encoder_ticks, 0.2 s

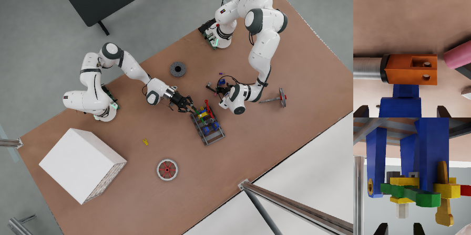R joints -36 -94 121 -134 58 202 -127, 363 -11 149, 92 38 -13, -38 93 0, 27. L joints -4 37 -31 -114 10 100 -18, 307 297 49, -66 29 -69, -41 -91 0, 67. Camera 547 -258 1466, -16 9 -98, 56 83 -1
1637,975,3426,527,2710,4341,606,27,2005,2470,1692,751,2162,3185,1839,67

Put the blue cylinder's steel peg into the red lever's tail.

1637,975,3426,527,2710,4341,606,27,2012,2455,1692,713,2165,3221,1835,67
